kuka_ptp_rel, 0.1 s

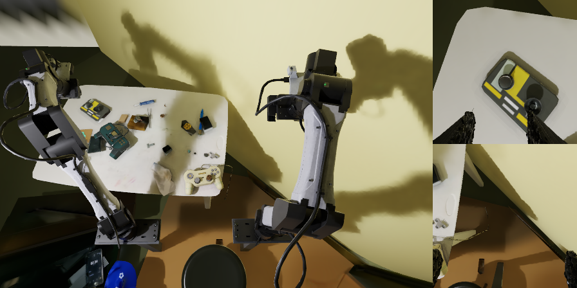R joints -12 77 99 -84 -7 -11, 278 -265 312, 47 3 -88, 1 -100 -3, 94. L joints 30 127 117 -49 10 21, 493 485 145, 52 11 -85, 12 -99 -5, 42. Camera -137 -45 862, 49 -3 -87, -1 -100 3

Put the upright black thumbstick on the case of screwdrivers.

L: PTP_REL {A1 0.01, A2 -0.07, A3 -0.13, A4 0.13, A5 0.01, A6 -0.03}
L: GRIP(42.1)
